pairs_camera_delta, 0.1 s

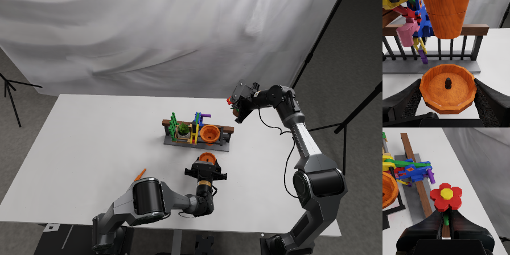R 172 -88 824, -41 1 91, 46 -86 22, 9. L 68 145 892, 13 -55 83, 99 10 -9, 69. Camera 910, 0 -57 -82

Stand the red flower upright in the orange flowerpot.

R: position x=-55 y=+25 z=-50 rotation rx=-1.3 ry=-16.1 rz=+1.4 grip=-9 | L: position x=+0 y=+0 z=+0 grip=-13
